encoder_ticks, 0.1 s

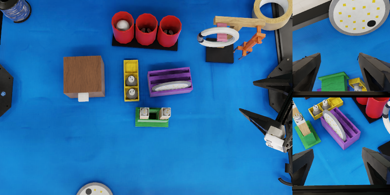R joints 53 -33 46 -56 78 98, -55 -215 245, 43 70 -57, 85 -52 0, 60. L joints -51 41 -33 18 96 63, -340 107 110, 37 -10 -92, 40 92 6, 45. Camera -145 21 757, 17 -4 -98, -1 -100 4
2656,1676,2573,1406,2931,3165,60,1468,2511,1669,2256,3138,2760,45

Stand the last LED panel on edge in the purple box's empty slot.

2656,1676,2573,1406,2931,3165,61,1379,2692,1376,2461,3326,2613,40
